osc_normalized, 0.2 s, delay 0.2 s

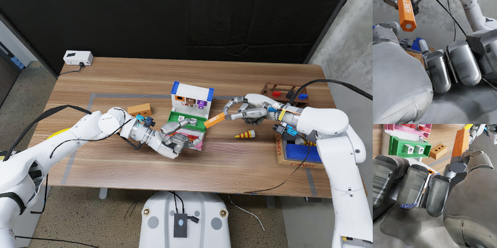R 489 -130 282, -30 84 -45, -85 -2 53, 20, tips -60 -149 228, -59 -179 229, -28 -145 132, -7 -147 129, 13 -153 122. L 459 -39 240, 31 -84 45, -80 -49 -35, 38, tips -69 144 219, -70 192 220, -33 152 123, -12 153 120, 8 159 113. Camera 157 1 848, 46 0 -89, 1 -100 0

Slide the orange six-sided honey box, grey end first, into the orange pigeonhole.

[0.000, -0.002, 0.003, 0.000, 0.000, 0.000, 0.92, 0.000, 0.000, 0.000, 0.000, 0.000, 0.000, 0.000, 0.000, 0.000, 0.000, 0.000, 0.000, 0.000, 0.000, 0.000, 0.017, -0.037, 0.005, 0.000, 0.000, 0.000, 0.14, -0.002, -0.006, 0.001, -0.002, 0.006, 0.001, 0.000, 0.000, 0.000, 0.000, 0.000, 0.000, 0.000, 0.000, 0.000]
